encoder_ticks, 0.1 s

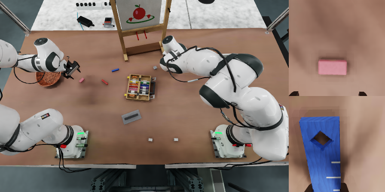R joints 67 48 -39 -100 9 126 -62, 545 -271 23, 2 -43 -90, 100 4 0, 30. L joints 36 9 -29 -145 10 154 122, 460 573 70, 0 0 -100, -82 57 0, 70. Camera -58 18 928, 36 1 -93, 0 -100 -1
2810,2598,1604,907,2149,3484,1341,30,2461,2155,1717,394,2165,3799,3438,70

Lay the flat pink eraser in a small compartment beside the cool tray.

2804,2585,1606,892,2153,3494,1329,0,2455,2164,1721,388,2177,3813,3426,70
